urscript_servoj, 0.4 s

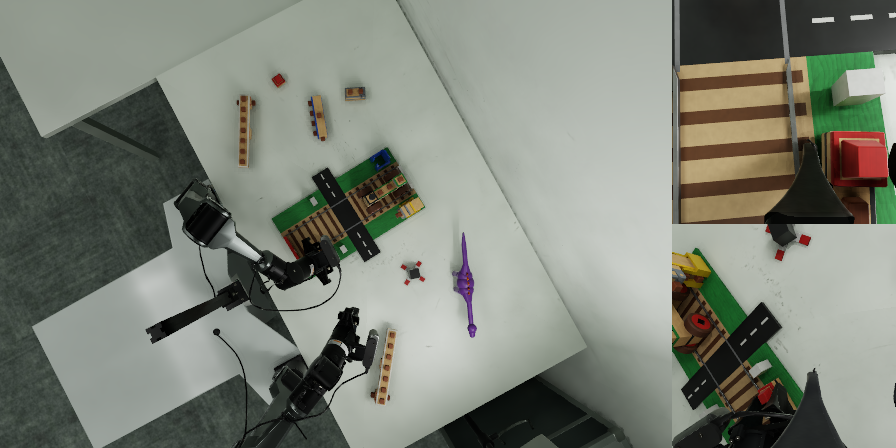R joints 21 61 -49 0 53 61, 241 -208 195, 46 18 -87, -53 -73 -43, 47. L joints -66 112 -69 42 46 -93, 258 -29 41, 50 -1 -86, -3 -100 -1, 47. Camera 294 -5 1331, 2 4 -100, 88 -47 0
servoj([0.3698, 1.0676, -0.8488, -0.0078, 0.9189, 1.0644]) # right
rq_move(134) # right
servoj([-1.1484, 1.9560, -1.2110, 0.7265, 0.7945, -1.6170]) # left
rq_move(135) # left

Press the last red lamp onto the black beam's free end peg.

rq_move(132) # right
servoj([-1.1290, 1.8429, -1.2791, 0.6015, 0.9579, -1.4399]) # left
rq_move(132) # left
